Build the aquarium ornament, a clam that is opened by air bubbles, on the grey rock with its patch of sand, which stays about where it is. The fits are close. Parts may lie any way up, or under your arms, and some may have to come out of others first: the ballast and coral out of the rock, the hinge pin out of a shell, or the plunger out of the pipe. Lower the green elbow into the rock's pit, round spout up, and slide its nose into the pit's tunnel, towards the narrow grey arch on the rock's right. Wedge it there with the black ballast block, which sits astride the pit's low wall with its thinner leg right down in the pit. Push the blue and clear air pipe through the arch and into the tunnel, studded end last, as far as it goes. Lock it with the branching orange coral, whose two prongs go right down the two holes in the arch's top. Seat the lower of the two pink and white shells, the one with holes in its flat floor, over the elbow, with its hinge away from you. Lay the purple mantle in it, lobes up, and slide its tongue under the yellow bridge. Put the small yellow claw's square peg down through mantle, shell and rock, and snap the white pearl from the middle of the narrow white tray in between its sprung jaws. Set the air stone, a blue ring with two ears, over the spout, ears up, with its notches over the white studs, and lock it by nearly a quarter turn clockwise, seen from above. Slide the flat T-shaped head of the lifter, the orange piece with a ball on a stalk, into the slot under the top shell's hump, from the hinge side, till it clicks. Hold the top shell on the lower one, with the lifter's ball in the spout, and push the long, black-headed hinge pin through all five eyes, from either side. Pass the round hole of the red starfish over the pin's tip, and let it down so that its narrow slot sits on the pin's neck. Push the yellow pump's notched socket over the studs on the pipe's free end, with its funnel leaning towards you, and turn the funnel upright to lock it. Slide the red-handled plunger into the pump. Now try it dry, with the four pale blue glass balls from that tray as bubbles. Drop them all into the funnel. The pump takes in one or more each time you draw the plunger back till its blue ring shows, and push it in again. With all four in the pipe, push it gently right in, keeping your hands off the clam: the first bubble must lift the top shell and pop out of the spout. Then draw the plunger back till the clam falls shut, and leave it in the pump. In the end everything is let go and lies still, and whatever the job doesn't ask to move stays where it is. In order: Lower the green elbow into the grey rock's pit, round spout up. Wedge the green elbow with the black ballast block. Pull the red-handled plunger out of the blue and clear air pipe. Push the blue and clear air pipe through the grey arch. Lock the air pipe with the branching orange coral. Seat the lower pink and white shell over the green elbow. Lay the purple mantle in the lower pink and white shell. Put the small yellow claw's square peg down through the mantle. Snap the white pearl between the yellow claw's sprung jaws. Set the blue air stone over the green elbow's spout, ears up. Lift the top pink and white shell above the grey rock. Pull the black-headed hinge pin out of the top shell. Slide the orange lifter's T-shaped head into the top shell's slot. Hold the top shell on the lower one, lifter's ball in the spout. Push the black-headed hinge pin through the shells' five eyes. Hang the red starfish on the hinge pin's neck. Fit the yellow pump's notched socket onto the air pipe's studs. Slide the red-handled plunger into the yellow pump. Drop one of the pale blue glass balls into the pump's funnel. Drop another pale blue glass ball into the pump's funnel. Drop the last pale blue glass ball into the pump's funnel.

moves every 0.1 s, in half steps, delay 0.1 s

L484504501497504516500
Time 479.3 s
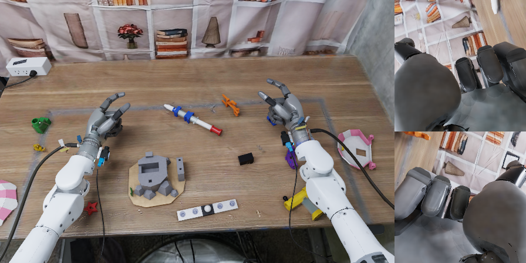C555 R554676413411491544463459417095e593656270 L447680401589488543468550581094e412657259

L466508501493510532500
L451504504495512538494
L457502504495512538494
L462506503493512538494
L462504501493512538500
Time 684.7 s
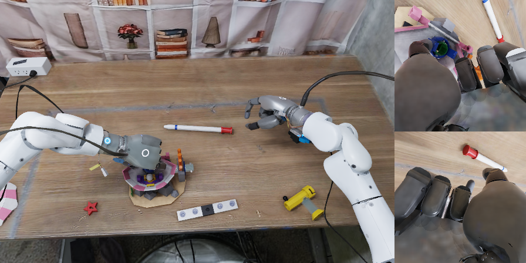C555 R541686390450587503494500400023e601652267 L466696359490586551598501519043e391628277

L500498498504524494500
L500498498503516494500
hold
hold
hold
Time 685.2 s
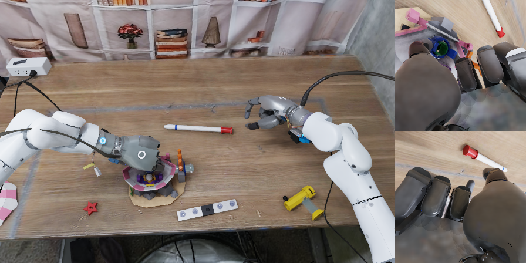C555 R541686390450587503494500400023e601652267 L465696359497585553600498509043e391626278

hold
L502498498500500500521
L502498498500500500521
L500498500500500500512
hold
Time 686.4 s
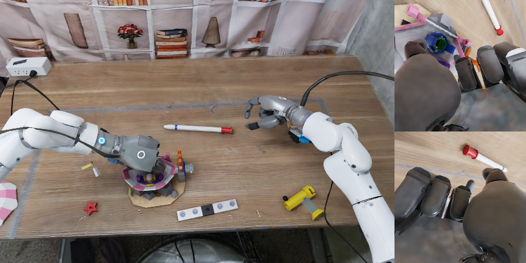C555 R541686390450587503494500400023e601652267 L466693357497585553600498509059e390625277

L501472486
L500490496
hold
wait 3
Le490472503
Le479444508
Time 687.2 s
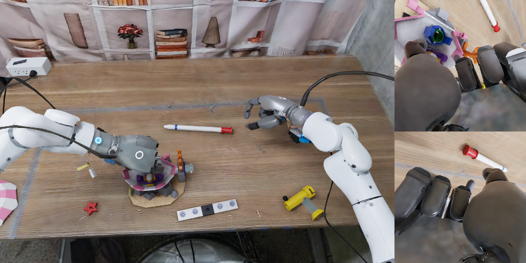C555 R541686390450587503494500400023e601652267 L466688354498585553600497509059e387621276

L496504500e479430514
L498504498e483426517
L496498502e485418517
L491490507e485410517
L491488511502494498500e488398521
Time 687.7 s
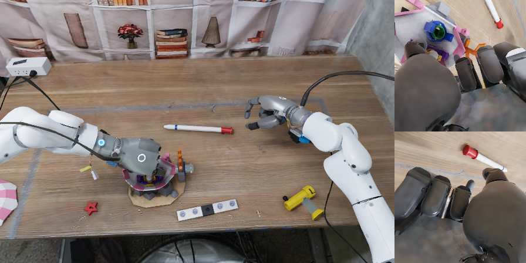C555 R541686390450587503494500400023e601652267 L467690353498585552600499507059e385611279

L489492509
L490496505e493424513
L492496505e493430511
L490494505
L488494505
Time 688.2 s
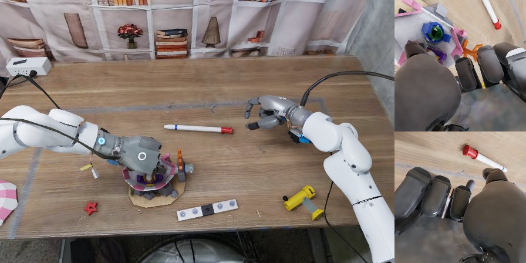C555 R541686390450587503494500400023e601652267 L467689354498585553600498507059e384605281

L488494505e494456503
L490494505e494458503
L486502499
L492504497
hold
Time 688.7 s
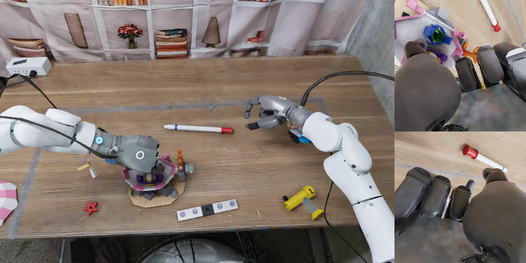C555 R541686390450587503494500400023e601652267 L466689354497585553600498509059e383600281

L491492529504490496500
L485486557508480495500
L478486570512474495500
L476484568510474495500
L472484568508474495500
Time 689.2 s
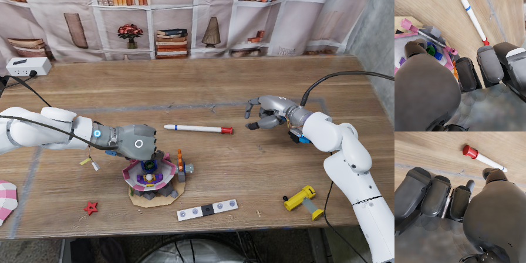C555 R541686390450587503494500400023e601652267 L464686365492582557597493523059e383600280

L470482568510474497500
L467484563510474497500
L465484561508472495500
L461484559506474497500
L457484557506474497500
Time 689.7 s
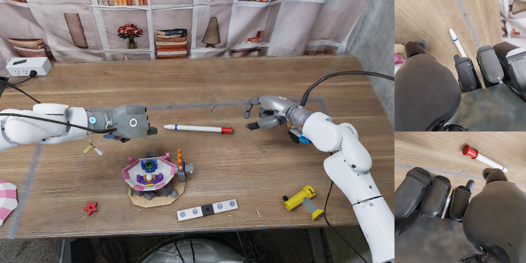C555 R541686390450587503494500400023e601652267 L457682379483578560590487542059e383601280

L451482558508472497500
L453486552506474497500
L448488550506472497500
L442486549506472497500
L444488543504474496500
